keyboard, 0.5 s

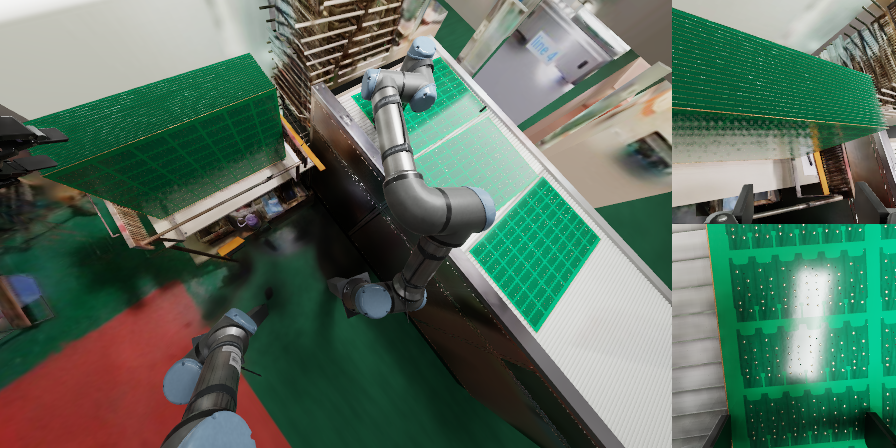R 329 673 645, 3 100 3, 85 -4 53, 88. L -432 354 204, 20 67 72, 73 -59 35, 71. Camera 674, 16 96 25, 99 -16 0

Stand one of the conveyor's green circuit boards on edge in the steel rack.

R> d1 w1 L> x1
